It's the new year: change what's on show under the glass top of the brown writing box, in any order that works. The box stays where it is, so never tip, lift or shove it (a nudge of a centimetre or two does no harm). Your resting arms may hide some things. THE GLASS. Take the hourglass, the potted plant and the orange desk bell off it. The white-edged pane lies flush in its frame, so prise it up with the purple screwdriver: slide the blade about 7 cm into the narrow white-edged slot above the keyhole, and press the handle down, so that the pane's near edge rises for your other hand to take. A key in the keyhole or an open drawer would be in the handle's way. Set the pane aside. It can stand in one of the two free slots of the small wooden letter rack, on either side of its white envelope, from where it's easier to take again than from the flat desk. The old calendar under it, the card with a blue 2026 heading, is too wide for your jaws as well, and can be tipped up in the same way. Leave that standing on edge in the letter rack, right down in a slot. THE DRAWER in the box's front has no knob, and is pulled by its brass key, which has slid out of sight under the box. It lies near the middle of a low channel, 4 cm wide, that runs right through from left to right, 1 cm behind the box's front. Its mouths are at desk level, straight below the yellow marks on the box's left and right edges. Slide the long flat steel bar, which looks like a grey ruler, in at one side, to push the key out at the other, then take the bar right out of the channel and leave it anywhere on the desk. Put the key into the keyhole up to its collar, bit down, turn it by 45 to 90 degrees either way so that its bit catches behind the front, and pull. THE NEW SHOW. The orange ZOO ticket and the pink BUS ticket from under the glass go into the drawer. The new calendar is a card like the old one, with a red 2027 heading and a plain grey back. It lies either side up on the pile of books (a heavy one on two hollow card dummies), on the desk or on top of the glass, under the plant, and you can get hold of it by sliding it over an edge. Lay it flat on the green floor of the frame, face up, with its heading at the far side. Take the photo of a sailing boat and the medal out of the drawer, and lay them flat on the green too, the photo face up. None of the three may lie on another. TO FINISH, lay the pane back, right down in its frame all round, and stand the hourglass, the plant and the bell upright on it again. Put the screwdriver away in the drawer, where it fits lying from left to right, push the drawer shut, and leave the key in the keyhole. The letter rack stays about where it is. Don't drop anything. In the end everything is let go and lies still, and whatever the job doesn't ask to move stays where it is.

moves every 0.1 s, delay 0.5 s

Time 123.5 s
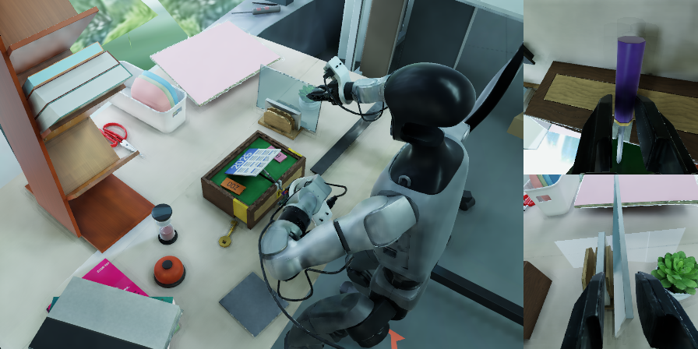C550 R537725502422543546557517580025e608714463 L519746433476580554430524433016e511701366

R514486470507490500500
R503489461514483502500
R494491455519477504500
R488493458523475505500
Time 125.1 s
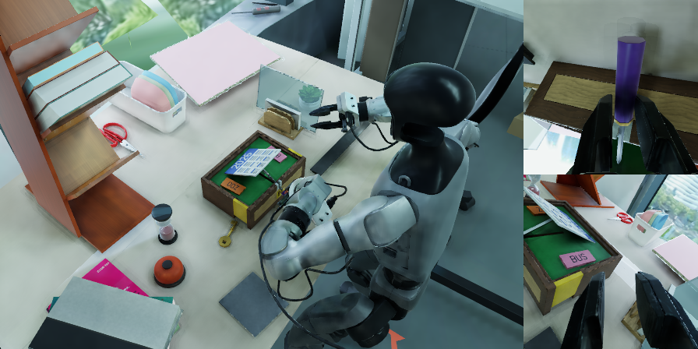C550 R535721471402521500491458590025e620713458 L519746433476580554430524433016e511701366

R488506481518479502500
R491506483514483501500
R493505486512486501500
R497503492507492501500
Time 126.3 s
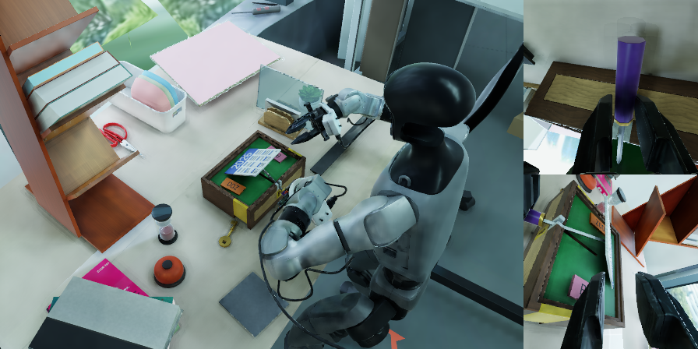C550 R522722461414526455456419538025e601712467 L519746433476580554430524433016e511701366

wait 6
R496505496
R493511492
R489514490
R487514490
R485510491
R485508491
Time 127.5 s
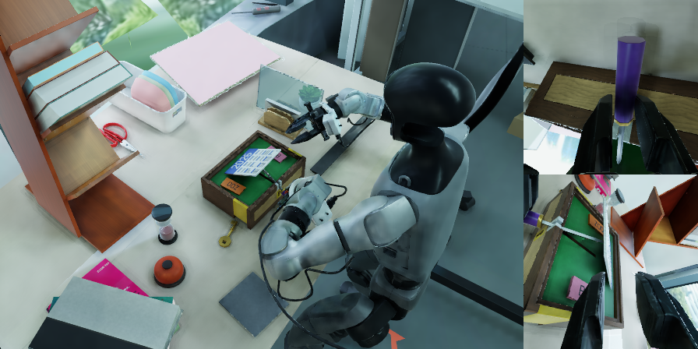C550 R522722461414525455456419539025e601712466 L519746433476580554430524433016e511701366

R485507491
R486508491
R486507491
R486507492
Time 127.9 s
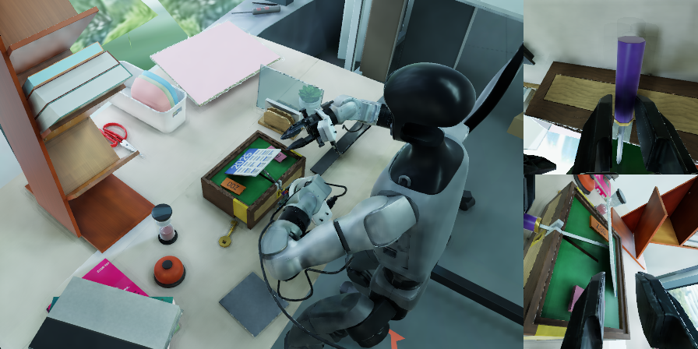C550 R517725458414524455457419540025e598714465 L519746433476580554430524433016e511701366

R490505494
R495504496
R498503497
R498501497
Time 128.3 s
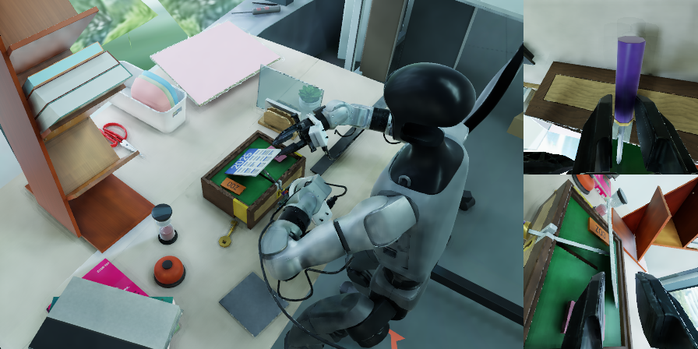C550 R513726456414524456457419540025e594715464 L519746433476580554430524433016e511701366

R499501497
R499501497
R499501498
hold
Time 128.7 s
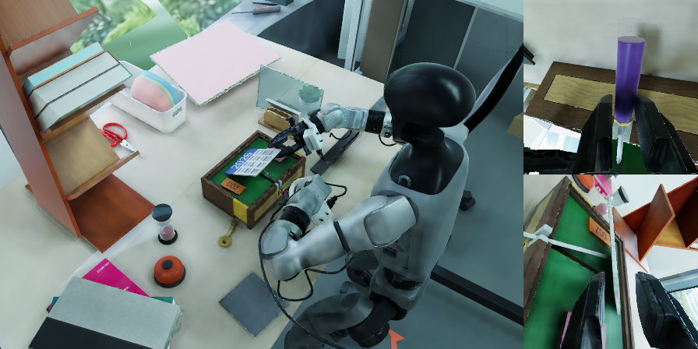C550 R511728455414525456457419540025e592715464 L519746433476580554430524433016e511701366

hold
hold
hold
R500500500500500500475
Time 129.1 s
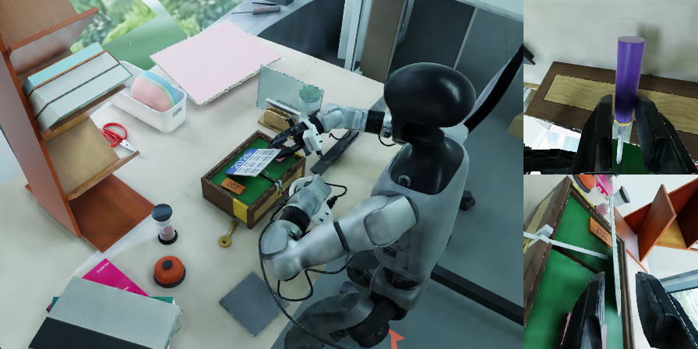C550 R510728454414525456456419539025e592715464 L519746433476580554430524433016e511701366

R500500500500500500475
R500500500500500500488
hold
hold
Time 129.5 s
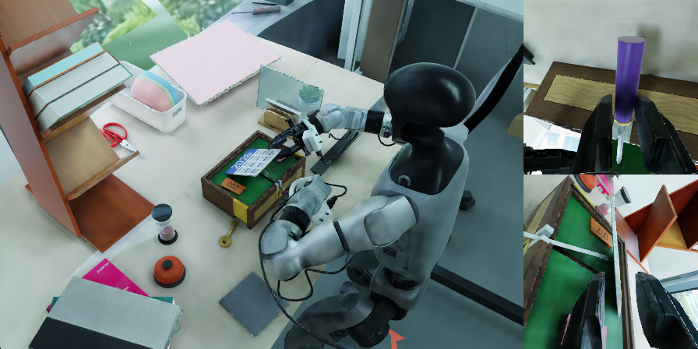C550 R510728454414525455456419539025e591715464 L519746433476580554429524433016e511701366

hold
hold
hold
hold
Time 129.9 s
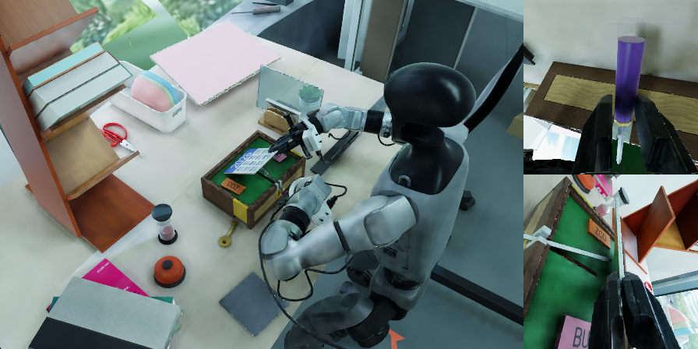C550 R510728454414525455457419539003e591715464 L519746433476580554429524433016e511701366

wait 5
R501492500
R501483500
R507474513493506500497
R511467527488512501497
R516466539482518502497
R517467545480522502497
R517470547479524502497
R515473546480525502497
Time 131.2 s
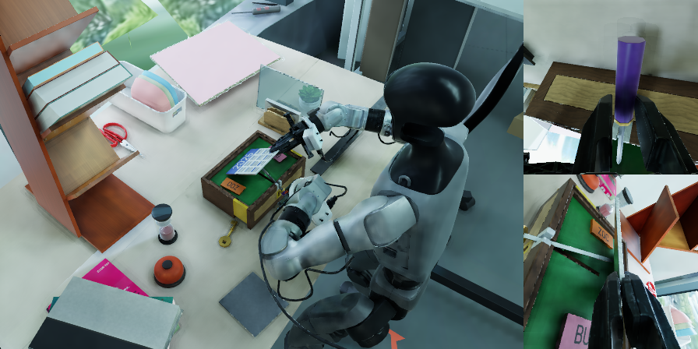C550 R511726454415528456454420538003e593715464 L519746433476580554429524433016e511701366

R512477543480526502497
R510481540481526501497e508502497
R508485537481527500497e503503497
R508488536481527499497
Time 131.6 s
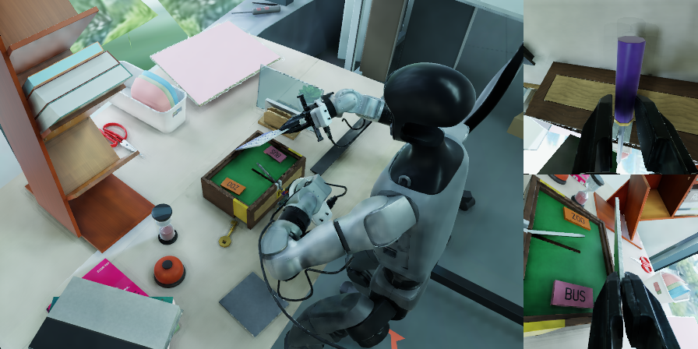C550 R518720466408523470462431562003e601713465 L519746433476580554429524433016e511701366

R507492532481527497497
R506494529481527497497
R504493525482526497497
R505495523482526496497
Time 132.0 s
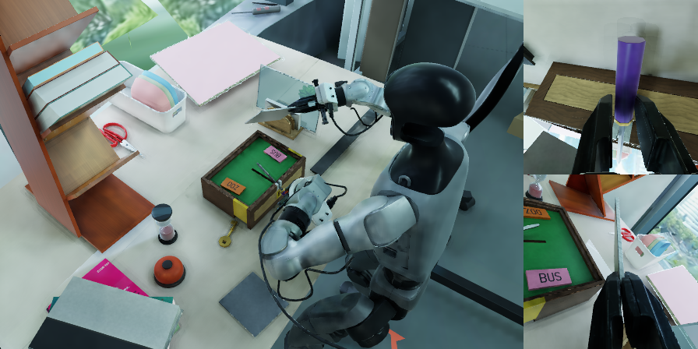C550 R523714480402521497487452587003e606713465 L519746433476580554429524433016e511701366

R505496521482526495497
R505498519482526494497
R505498516483525493497
R506501515483524492497
